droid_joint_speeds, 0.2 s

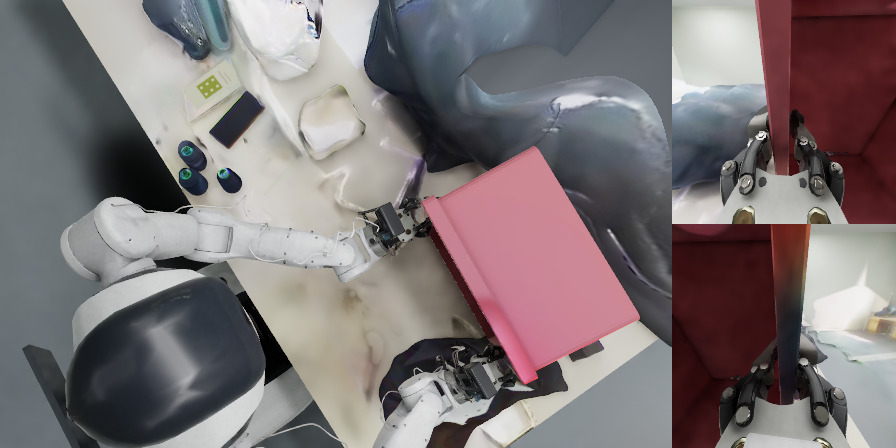R joints -67 -41 54 -92 -37 26 -34, 570 -332 360, 93 -3 37, -3 -100 0, 11. L joints 61 -93 -49 -72 78 37 23, 582 18 362, 92 -5 38, -5 -100 -1, 11. Camera 289 -59 1477, 7 14 -99, 86 -51 -1

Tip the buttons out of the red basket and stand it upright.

[-0.09, -0.12, -0.01, 0.17, -0.06, -0.06, -0.34, 1.00, 0.07, -0.09, -0.06, 0.25, -0.03, -0.04, 0.48, 1.00]
